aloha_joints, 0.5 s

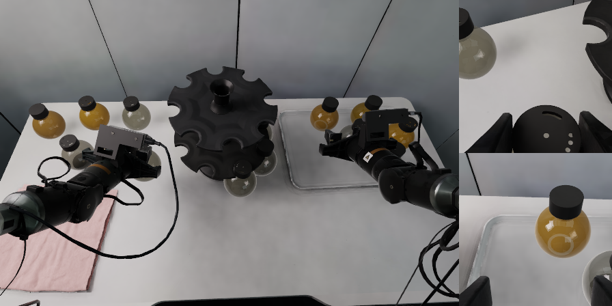R joints 5 91 -33 0 -22 0, 402 -272 150, 85 8 -52, 9 -100 -1, 63. L joints -15 90 -29 0 -23 2, 370 202 142, 80 -23 -55, -29 -96 -2, 41. Camera 1 16 687, 55 -3 -84, -3 -100 2
[-0.268, 1.565, -0.509, -0.008, -0.395, 0.032, 0.41, 0.088, 1.592, -0.574, 0.000, -0.388, -0.003, 0.63]

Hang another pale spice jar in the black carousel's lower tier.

[-0.357, 1.575, -0.497, -0.002, -0.434, 0.044, 0.36, -0.048, 1.667, -0.648, 0.003, -0.365, -0.025, 0.64]
